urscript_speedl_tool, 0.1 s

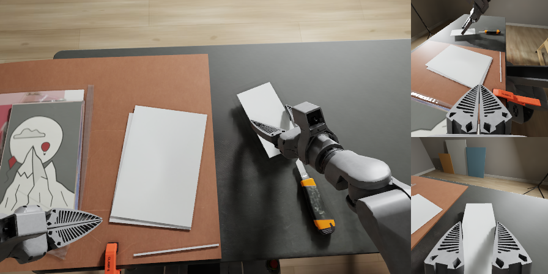R 187 751 304, -30 69 66, 92 1 40, 96. L -235 708 33, 62 76 18, 29 0 -96, 0. Base. Camera 785, 2 95 31, 100 -2 0

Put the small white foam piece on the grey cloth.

speedl(in_tool([0.002, 0.088, 0.000, 0.07, 0.02, -0.04]), a=5) # right
rq_move(65) # right
speedl(in_tool([0.000, 0.000, 0.000, 0.00, 0.00, 0.00]), a=5) # left
rq_move(255) # left
set_base([0.000, 0.000, 0.00])
